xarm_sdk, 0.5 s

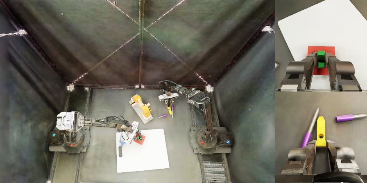R 254 -234 12, -60 -12 -79, -19 98 0, 18. L -5 0 74, -23 -49 -84, -91 41 1, 16. Camera -210 14 1247, 44 1 -90, 1 -100 0
right.set_servo_cartesian([254.2, -234.4, 12.0, -179.9, -37.6, -168.9])
right.set_gripper_position(272)
left.set_servo_cartesian([-4.6, -0.4, 74.0, 179.5, -32.7, -113.7])
left.set_gripper_position(236)

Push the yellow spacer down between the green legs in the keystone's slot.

right.set_servo_cartesian([251.9, -232.1, 16.8, -181.4, -34.8, -166.3])
right.set_gripper_position(98)
left.set_servo_cartesian([-7.9, -3.8, 72.1, 179.2, -32.7, -113.9])
left.set_gripper_position(430)
